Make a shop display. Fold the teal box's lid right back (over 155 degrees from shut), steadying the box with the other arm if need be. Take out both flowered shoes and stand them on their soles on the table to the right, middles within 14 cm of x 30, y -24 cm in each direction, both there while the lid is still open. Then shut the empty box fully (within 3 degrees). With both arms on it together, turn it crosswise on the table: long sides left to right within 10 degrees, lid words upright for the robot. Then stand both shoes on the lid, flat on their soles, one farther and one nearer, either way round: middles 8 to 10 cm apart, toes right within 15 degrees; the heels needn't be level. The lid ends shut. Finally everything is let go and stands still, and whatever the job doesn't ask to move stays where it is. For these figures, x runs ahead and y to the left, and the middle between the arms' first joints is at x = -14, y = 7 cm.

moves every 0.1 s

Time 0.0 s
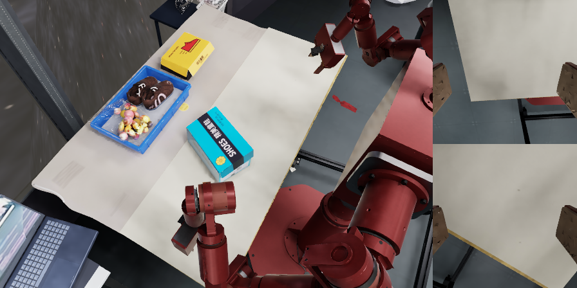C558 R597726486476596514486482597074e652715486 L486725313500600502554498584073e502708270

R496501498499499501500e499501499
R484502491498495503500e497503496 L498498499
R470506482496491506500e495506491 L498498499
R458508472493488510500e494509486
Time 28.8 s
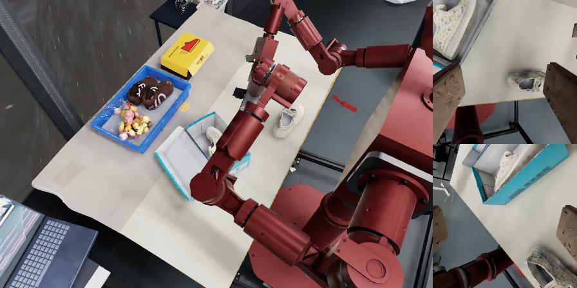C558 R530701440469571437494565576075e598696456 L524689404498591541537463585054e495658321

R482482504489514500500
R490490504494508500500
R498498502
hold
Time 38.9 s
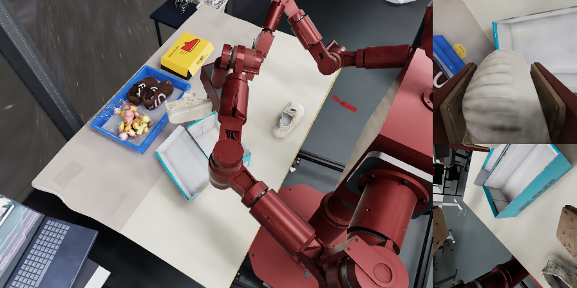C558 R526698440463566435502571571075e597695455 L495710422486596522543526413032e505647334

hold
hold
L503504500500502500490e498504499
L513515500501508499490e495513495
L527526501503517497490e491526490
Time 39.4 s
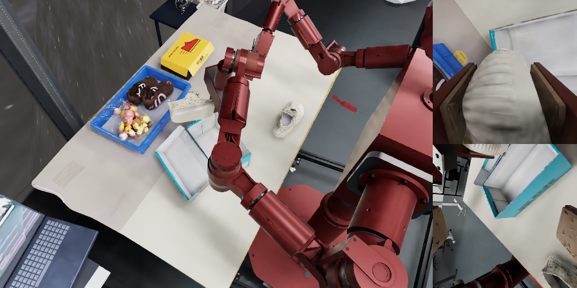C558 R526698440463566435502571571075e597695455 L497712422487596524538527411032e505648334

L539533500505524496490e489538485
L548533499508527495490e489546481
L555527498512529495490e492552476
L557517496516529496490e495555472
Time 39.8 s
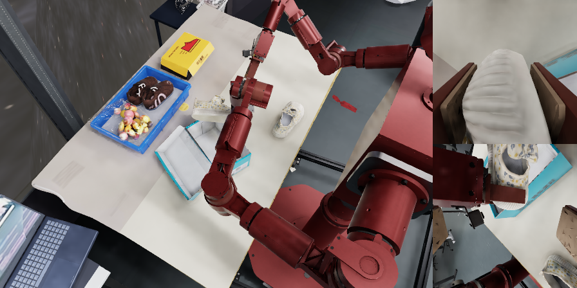C558 R526698440463566435502571571075e597695455 L521726422509591540496541409032e500670324

L555506494519527497490e499555469
L549496492521523497490e503552467
L540489489520518498490e506546467
L529485489518513500490e507537471
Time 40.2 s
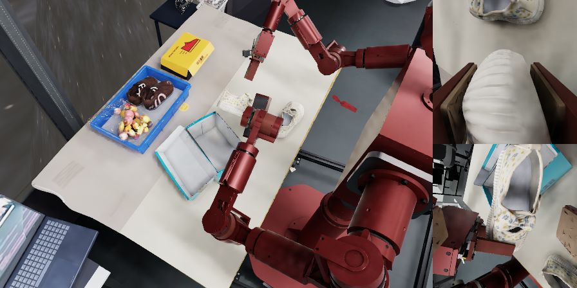C558 R526698440463566435502571571075e597695455 L541723419528575560470566431032e501690311

L520485491515509501490e507528477
L511491494509505500490e505516486
L503498497e502506494
hold
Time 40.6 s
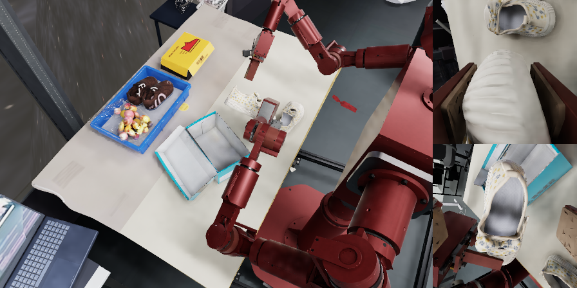C558 R526698440463566435502571571075e598695455 L546720417533568566466573441032e503697305

hold
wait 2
R493511491499500501500e502506492
R480535470498502501500e507518475
R475551453498503500500e511526463
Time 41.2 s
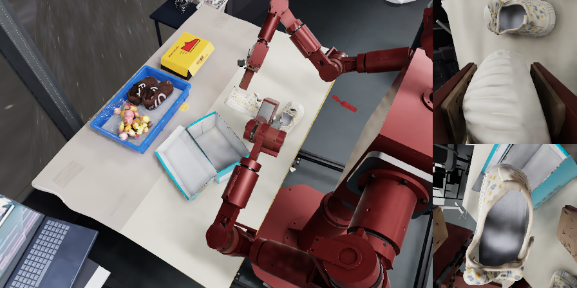C558 R520707432460565435502572570075e599699450 L546720417533568566466574441032e503697305

R482541460e510520470
R493517483e505508487
R499503497
hold
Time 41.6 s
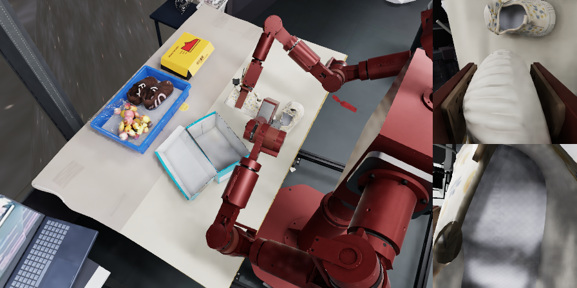C558 R517715424461564434503572569075e601703443 L546720417533568566466574441032e503697305

hold
hold
R500500500500501501460
R500500500500501501460
R500500500500500500460
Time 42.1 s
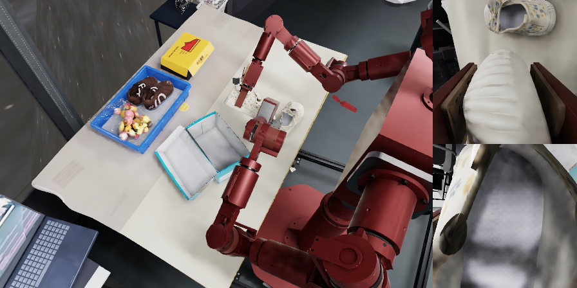C558 R517715425460564435502572570058e601703443 L546720417532568566466574442032e503697305

R500500500500500500460
R500500500500500500460
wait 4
L500500500500500500530
L500500500500499500530
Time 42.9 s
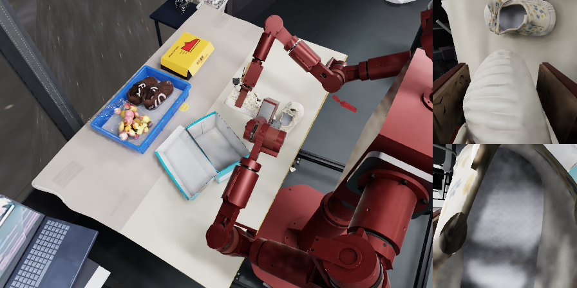C558 R517715425460564435502572570058e601703443 L546720417532568566466574442053e503697305

L500500500500499500518
hold
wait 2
L494485486
L487471472499500500500
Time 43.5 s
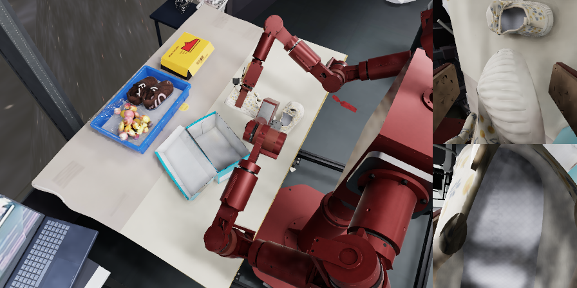C558 R517715425460564435502572570058e601703443 L544715412532568566466574441062e501695303

L479468472495500503500
L475467475492500504500
L473465478490500505500
L472465481488500507500
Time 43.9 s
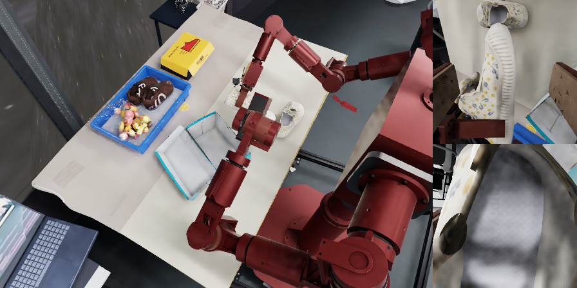C558 R517715425460564435502572570058e601703443 L533701401528578556461562432062e491680303

L471465481487500507500
L471465481487500506500
L472464481487500506500
L472464481487500507500
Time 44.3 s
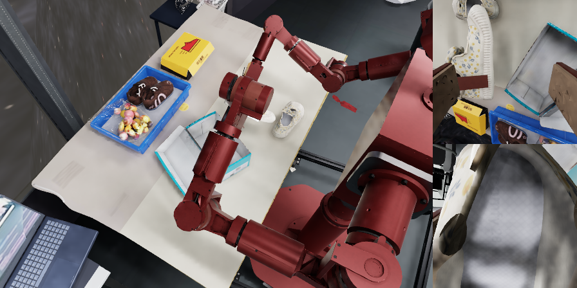C558 R517715425460564435502572570058e601703443 L520686393520590538456543421062e487660307

L484480490493500504500
L497494499
hold
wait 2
R501501500502499500490e500500500
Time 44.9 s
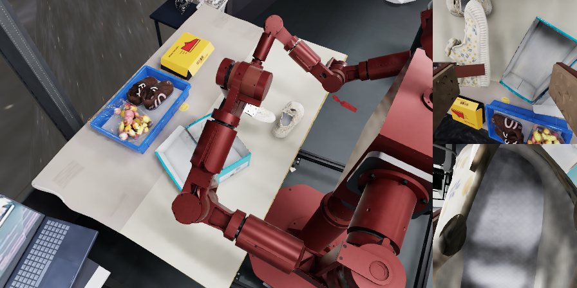C558 R517715425460565435502572570058e601703443 L517682392517592536455540420062e486654309

R503504500507495502490e499499503
R507507500512489504490e499498506
R511511502518483504490e498497508
R514514505522480505490e497496511
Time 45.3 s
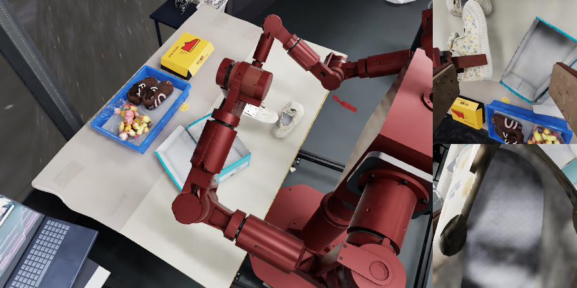C558 R521719425468575443483555582058e600702446 L517682392517592536455540420062e486654309

R516517509524477504490e498496513
R518519514526474503490e497494514
R519518519527473502490e497494515
R520518523526473499490e497494516
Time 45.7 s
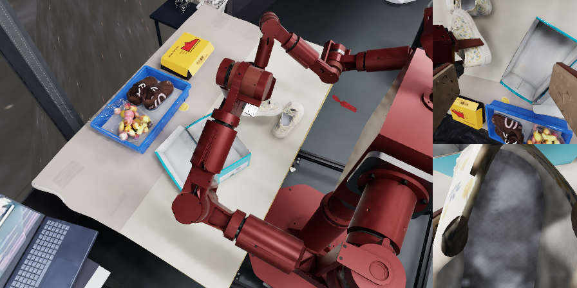C558 R529727431483592466446521582058e600701452 L517682392517592536455540420062e486654309

R520516527524474497490e498493516
R519513528521476496490e498494515
R517511528519479495490e499494513
R514507525516483495490e499495511
